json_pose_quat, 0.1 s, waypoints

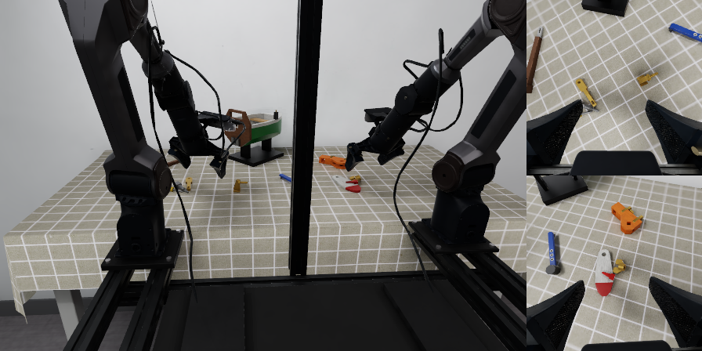R 256 -212 76, 54 19 -82, 32 -95 -1, 100. L 251 211 74, 43 -17 -89, -51 -85 -8, 100. Camera -560 126 375, 92 -8 -37, -8 -100 0
{"right": {"position": [0.256, -0.212, 0.076], "rotation": [0.051, -0.942, -0.153, -0.295], "gripper": 0.100}, "left": {"position": [0.251, 0.211, 0.074], "rotation": [0.025, 0.934, -0.269, 0.235], "gripper": 0.100}}

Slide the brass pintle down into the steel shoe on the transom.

{"right": {"rotation": [0.051, -0.942, -0.152, -0.295]}, "left": {"position": [0.249, 0.197, 0.071], "rotation": [0.010, 0.910, -0.372, 0.183]}}
